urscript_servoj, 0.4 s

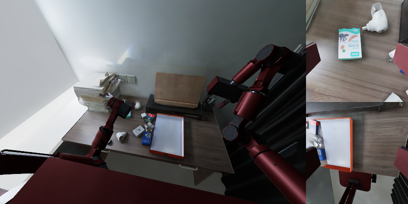R joints 166 -100 -72 -75 -9 142 -3, 573 -238 310, 11 25 -96, -1 -97 -26, 92. L joints -107 -103 122 -115 29 105 -32, 606 315 135, 61 14 -78, 23 -97 1, 92. Torso joints 547. Base. Head 10 42. Camera 94 11 704, 73 13 -67, 18 -98 0
servoj([2.8902, -1.7444, -1.2586, -1.3129, -0.1576, 2.4796, -0.0457]) # right
rq_move(1) # right
servoj([-1.8716, -1.7920, 2.1326, -2.0063, 0.5113, 1.8336, -0.5509]) # left
rq_move(1) # left
set_torso([0.547])
set_base([0.000, 0.000, 0.0000])
set_head([0.1750, 0.7311])

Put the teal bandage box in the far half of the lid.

servoj([-1.8461, -1.7776, 2.1158, -1.9712, 0.5080, 1.7799, -0.5710]) # left
set_base([0.000, 0.000, 0.0001])
